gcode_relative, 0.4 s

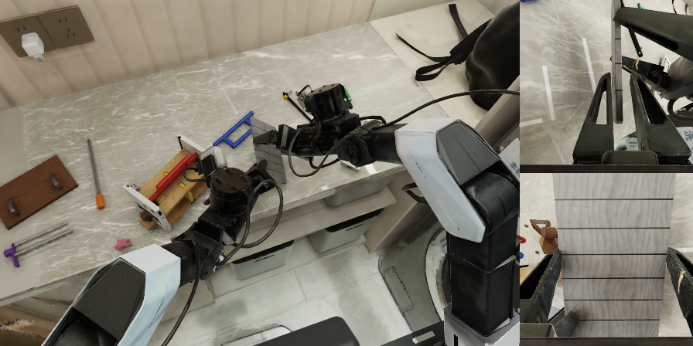R 486 -151 70, 55 55 -62, -6 -72 -69, 84. L 437 -106 86, 73 -58 -35, -19 -68 71, 18. Camera 81 10 675, 49 -16 -85, -31 -95 0

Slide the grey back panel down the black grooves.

T1 G91 G1 X0.1 Y0.1 Z0.3 A0.0 B0.0 C0.0 S42.5
T2 G91 G1 X10.4 Y-8.0 Z-4.4 A0.0 B0.0 C0.0 S16.8
